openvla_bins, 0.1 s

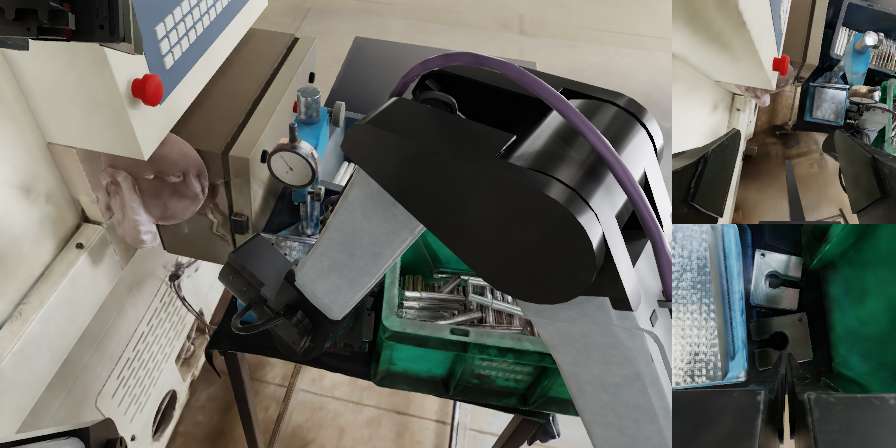R 18 130 677, 30 -4 95, 95 12 -29, 1. L -198 -144 386, 5 -20 98, 100 6 -4, 87. Camera 617, 3 -68 -73

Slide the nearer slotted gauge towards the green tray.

127 127 131 127 128 129 4 128 128 128 128 128 128 255
